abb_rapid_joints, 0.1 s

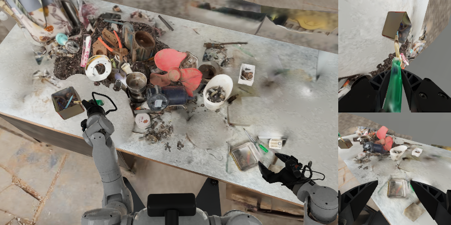R joints 11 56 -7 -129 56 31 49, 256 -403 233, 74 34 -58, 41 -91 -2, 80. L joints 72 -90 -101 -115 -87 -30 74, 540 350 202, 77 32 -55, 31 57 76, 29. Camera 4 10 1219, 43 -1 -90, 0 -100 1
T_ROB_R: MoveAbsJ [10.6,56.0,-6.7,-128.7,55.9,31.1,49.2], vmax, fine, tool0;
T_ROB_R: g_MoveTo 80.0;
T_ROB_L: MoveAbsJ [71.8,-89.5,-101.1,-115.3,-86.6,-29.6,74.4], vmax, fine, tool0;
T_ROB_L: g_MoveTo 28.5;

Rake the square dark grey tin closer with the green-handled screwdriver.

T_ROB_L: MoveAbsJ [72.8,-89.0,-99.3,-116.0,-85.3,-28.5,74.4], vmax, fine, tool0;
T_ROB_L: g_MoveTo 0.0;
